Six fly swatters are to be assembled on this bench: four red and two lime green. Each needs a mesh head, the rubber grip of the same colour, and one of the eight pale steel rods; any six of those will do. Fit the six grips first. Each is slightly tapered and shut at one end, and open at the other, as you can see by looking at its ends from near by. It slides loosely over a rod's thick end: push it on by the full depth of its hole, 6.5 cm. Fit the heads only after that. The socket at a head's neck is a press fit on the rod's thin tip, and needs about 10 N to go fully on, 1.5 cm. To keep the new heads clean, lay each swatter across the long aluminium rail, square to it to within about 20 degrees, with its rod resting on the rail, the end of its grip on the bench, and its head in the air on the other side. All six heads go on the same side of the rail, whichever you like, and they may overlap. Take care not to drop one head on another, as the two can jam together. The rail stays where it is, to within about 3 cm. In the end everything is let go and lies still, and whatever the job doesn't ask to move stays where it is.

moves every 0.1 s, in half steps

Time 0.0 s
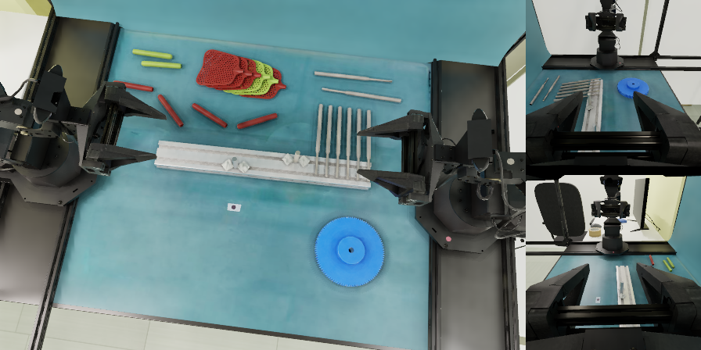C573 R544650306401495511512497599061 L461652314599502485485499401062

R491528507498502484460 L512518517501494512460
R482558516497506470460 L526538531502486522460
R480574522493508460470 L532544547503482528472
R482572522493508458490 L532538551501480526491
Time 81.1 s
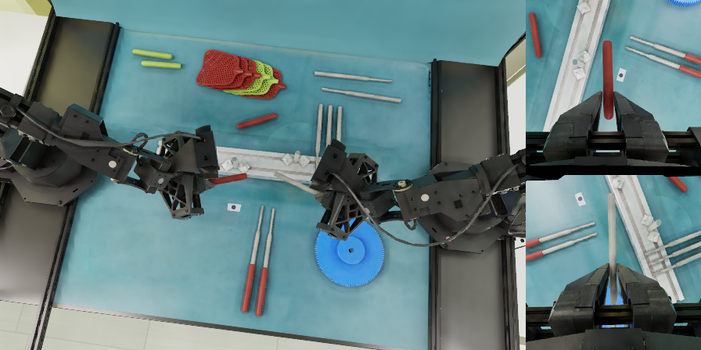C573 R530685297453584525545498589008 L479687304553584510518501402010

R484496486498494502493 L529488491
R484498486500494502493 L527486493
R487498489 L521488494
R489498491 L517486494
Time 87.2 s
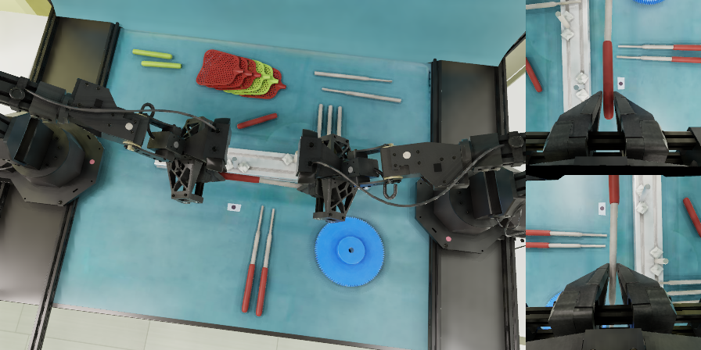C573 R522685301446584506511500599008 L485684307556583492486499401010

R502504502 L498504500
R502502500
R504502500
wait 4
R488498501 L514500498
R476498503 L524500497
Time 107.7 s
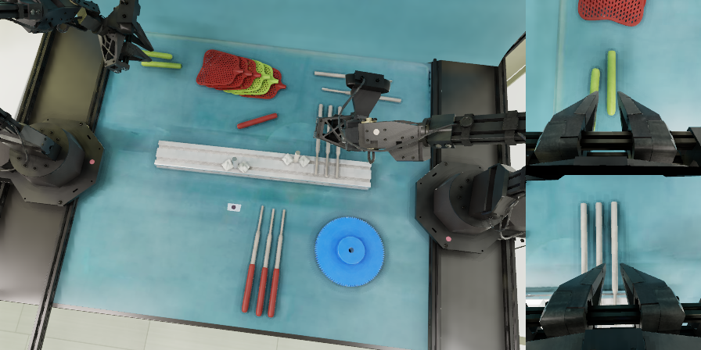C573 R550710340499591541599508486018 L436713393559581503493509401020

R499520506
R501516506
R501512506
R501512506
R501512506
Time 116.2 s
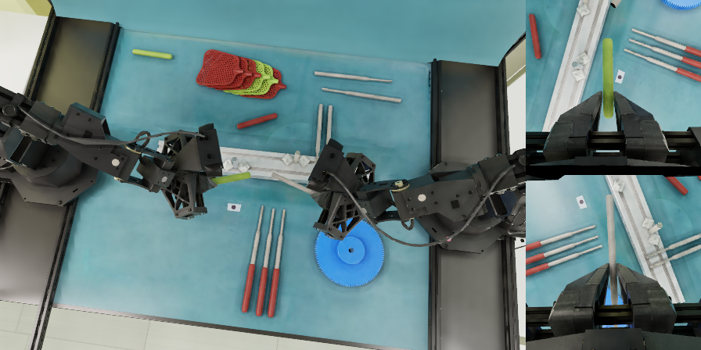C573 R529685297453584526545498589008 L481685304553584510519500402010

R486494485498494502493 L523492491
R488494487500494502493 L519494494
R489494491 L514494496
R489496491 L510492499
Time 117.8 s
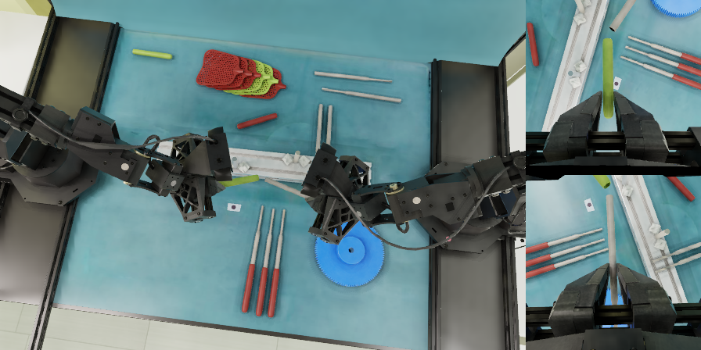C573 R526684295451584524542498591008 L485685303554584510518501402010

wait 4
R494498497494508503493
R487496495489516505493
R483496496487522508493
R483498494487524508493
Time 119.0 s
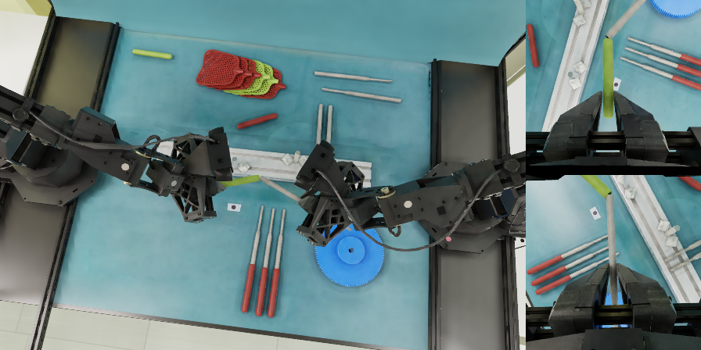C573 R522684293450583523554509584008 L485685303554584510518500402010

R499498506
R501500506
R501500506
R501500506
R502500504506494497493
R502500504511484495493
R502500502513482492493
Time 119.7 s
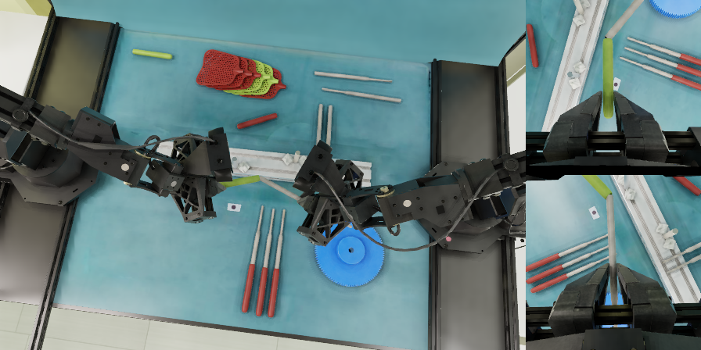C573 R522684294451584524550505587008 L485685302554584510518500402010

R502500500511484495493
R500500498506490497493
R498500498502494500493
R498500500502490500493 L500500504500502500491
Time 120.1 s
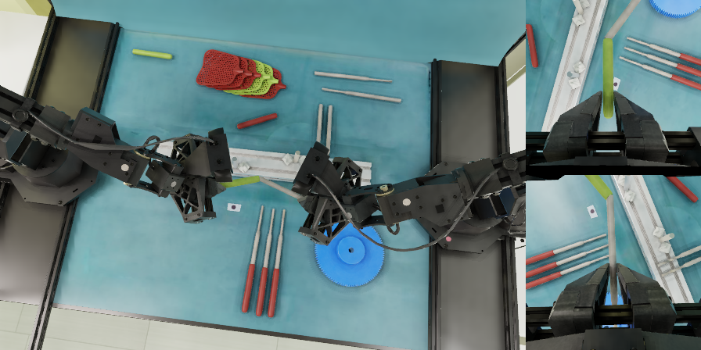C573 R522684295451584524546501589008 L485685302554584510517501402010

R500502504502486500493 L501500506500508498491
R501502510504478502493 L499500510500514496491
R502502516506474503493 L498500514500518496491
R504500520505474506493 L500498516499520494491
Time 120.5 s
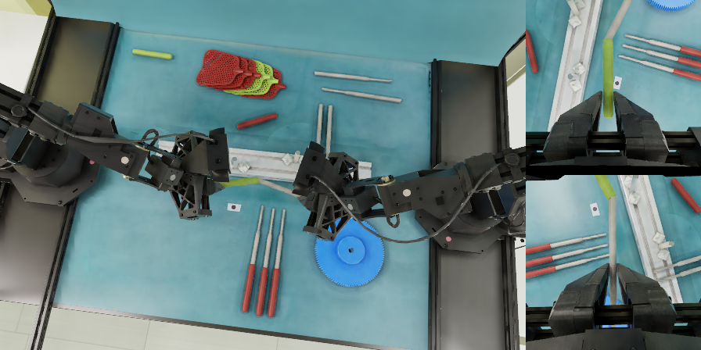C573 R522685296449584520534498594008 L484685303554584505508501400010

R504500520503474506493 L500498514499520494491
R504500518503476506493 L500498514497518494491
R502500516501480506493 L499498512497518494491
R503500512501486506493 L501498510497512494491
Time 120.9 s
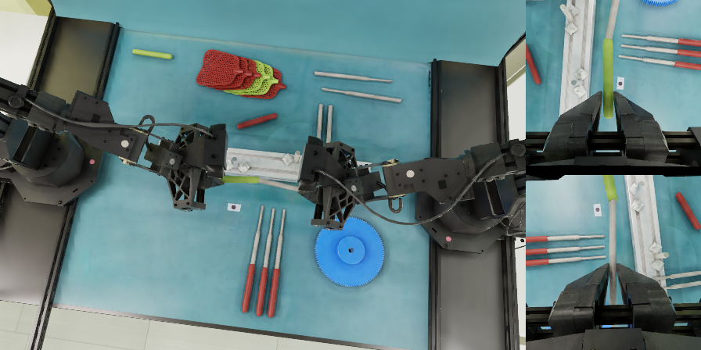C573 R522685300445582514520497598008 L484685306557582499495501400010

R503500510499488506493 L501498508497510494491
R503502510498486504493 L499500508498512496491
R501502510496492504493 L499500508498510498491
R499504508 L495502507496506498491
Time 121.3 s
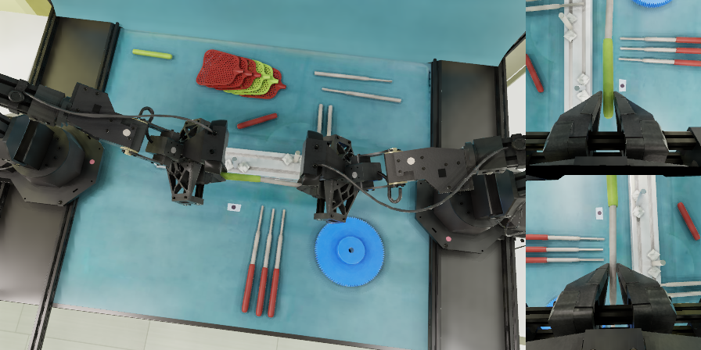C573 R522684301442581509513498599008 L485685307558581494488501401010

R502506502 L494504501
R502504502 L494504499
R502504502 L494504499
R502504500 L494504499
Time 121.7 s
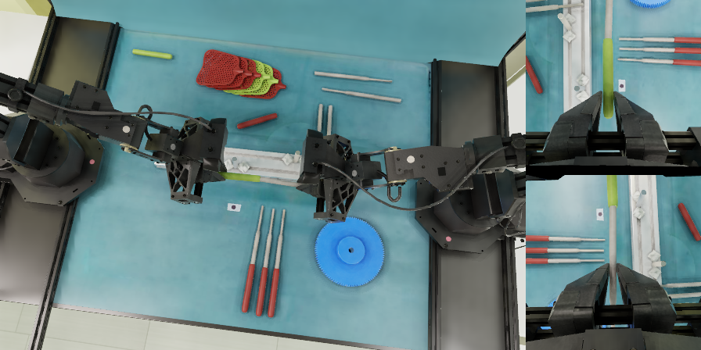C573 R521684301442581509513498599008 L485685307559581493488500401010

R504506502 L494504501
R504506502 L496504498
R504506502 L496504498
R506506501 L498504500
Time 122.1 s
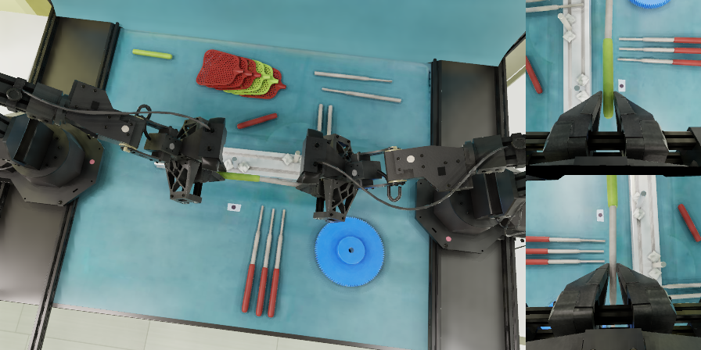C573 R521684301441580509513499599008 L485685307559580492487500401010

R506506501 L498504500
R504504500 L498504498
R504504500 L498504498
R504504500
R492504501 L510502497
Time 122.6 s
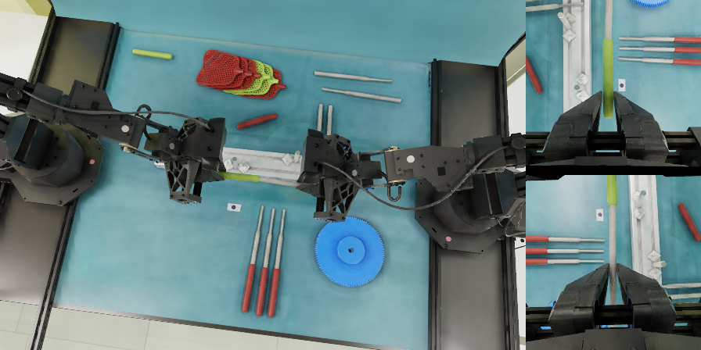C573 R522685302442581509513499599008 L484685307559581492488500401010

R480502502 L522502498
R476498501 L524498497
R472488503 L530490497
R470484503 L532486496
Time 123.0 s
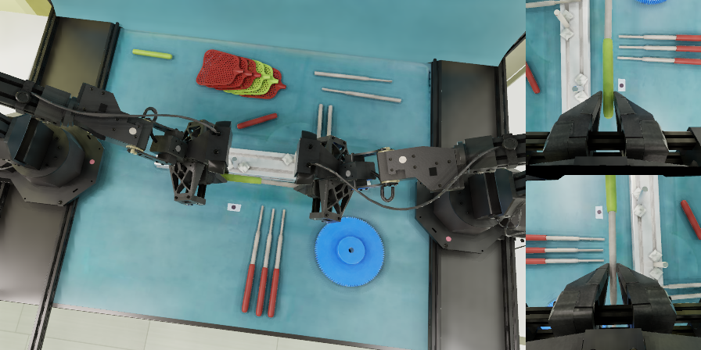C573 R520687302444582509513499599008 L486687307557582492487500401010

R468484504 L532484496
R468484504 L532486496
R468484502 L532484498
R468484502 L530486499
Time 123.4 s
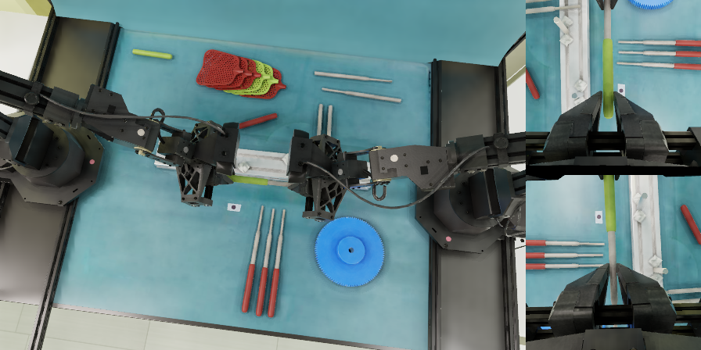C573 R517687302444582509513499599008 L489687306557582492487500401010

R474484501 L526486499
R482484500 L520486500
R486484500 L516486500
R486484500 L514486500
R486484500 L514486500
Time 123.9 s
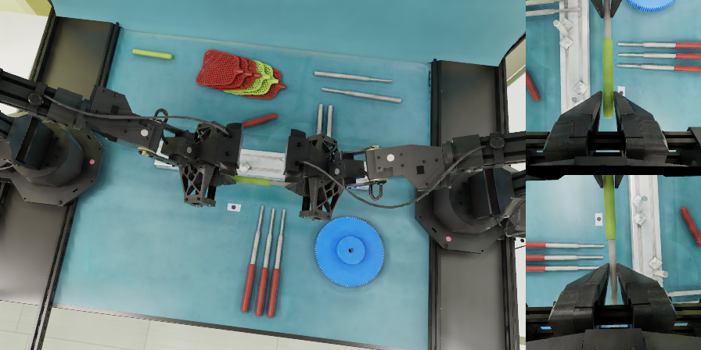C573 R516687303444582509513499599008 L490687306557582492487500401010

R486484500 L514486500
R488488499 L510490501
R492492499 L506494501
R494494499 L504496502
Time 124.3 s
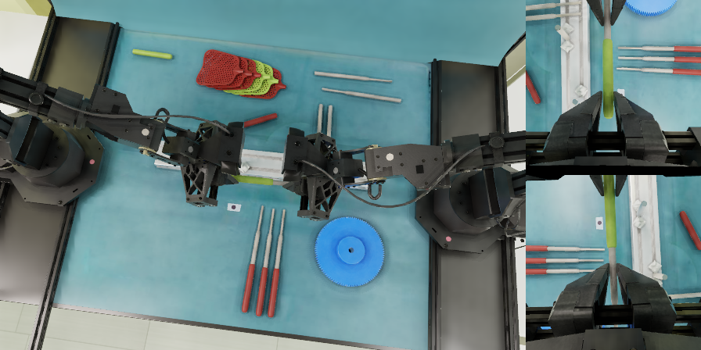C573 R515686303443581509513499599008 L491686306558581492487500401010

R496496498 L504496502
R496494498 L504494502
R496494498 L504496502502500498527
R496496498 L504496502502500498527
R496498498 L502498502500500500519
hold
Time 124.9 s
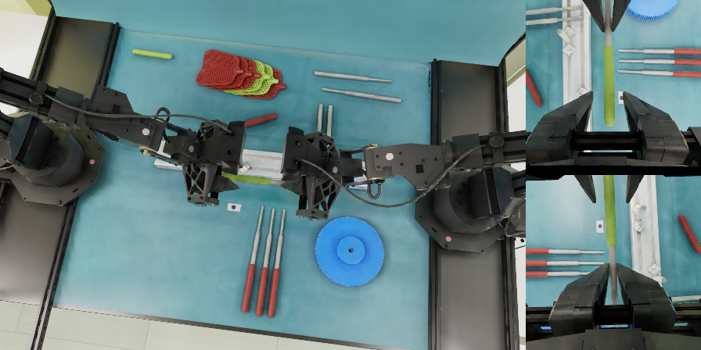C573 R514685303441581509513499599008 L492685306559580492487500401035

R502504498 L498504502
R502504498
R502504500
R502502500 L493474513500494500500
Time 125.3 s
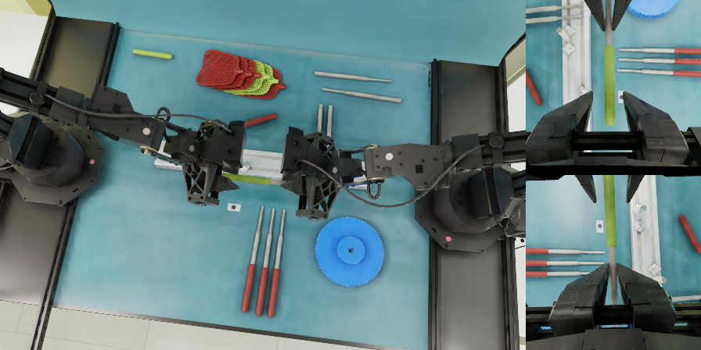C573 R514685303442581509513499599008 L492685306558581493487500401035

L489448527500488500500
L491444527500488498500
R516520484500492498493 L486460538500476498500
R529538471500484498493 L477480547500464500500
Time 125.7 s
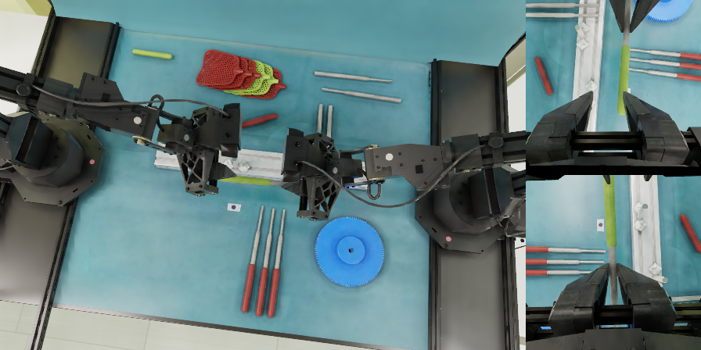C573 R515687302442581507511498599008 L490679312558582499499499400035

R528542463502470498493 L470490556500458500485
R519532458502462500493 L466500558502456500485
R512524460500460500493 L463512561502456502492
R508522463498462500493 L460514559502458504500
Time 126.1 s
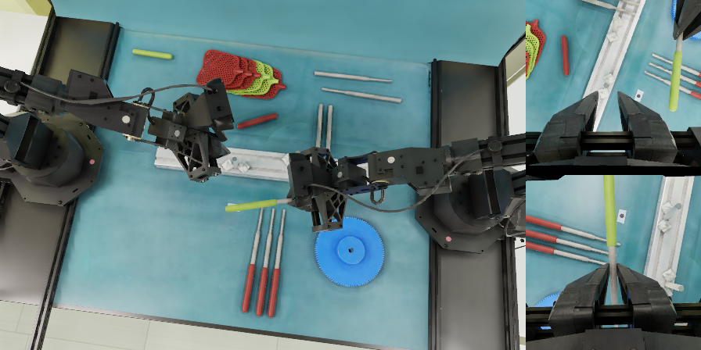C573 R517691294442581494484495599008 L486678321556582515528498404021

R508526465498462498493 L461516561502456504500
R508530467498464496493 L461516561502456502500
R508532467498464496493 L461516561502456502500
R506528465498462496493 L461514561502456504500
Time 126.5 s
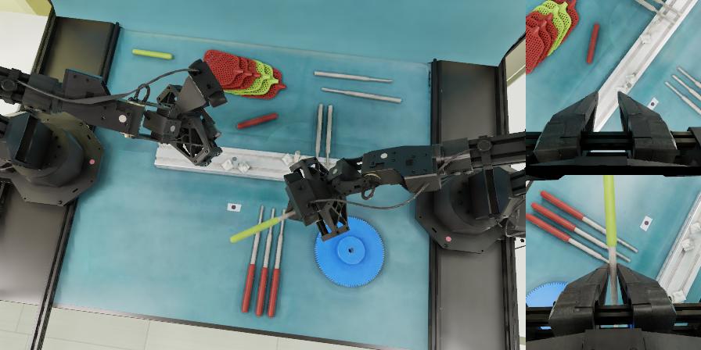C573 R518695288445581480458494591008 L481680331549582529553498416021

R506526465496462496493 L459518561500456504500
R504524465496462496493 L459518561500454504500
R500520466498462498493 L459518561500454504500
R500518466498462498493 L459518561502456504500
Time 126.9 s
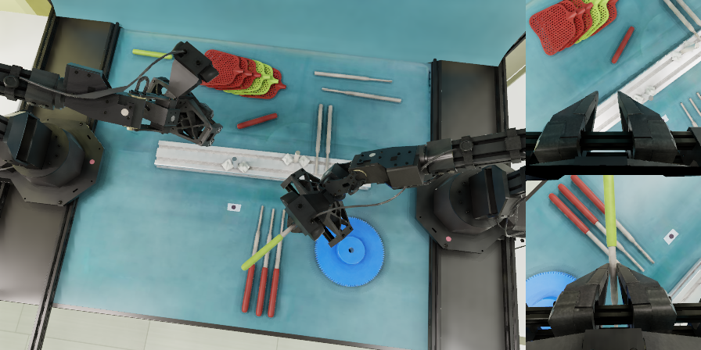C573 R518700282453582467436495577008 L475682341539583541575497434021

R498520466498462498493 L459520561502456504500
R500520466498460498493 L458524559501454506500
R500520468498460500493 L456524559501454506500
R500522468498460500493 L458524559501454506500
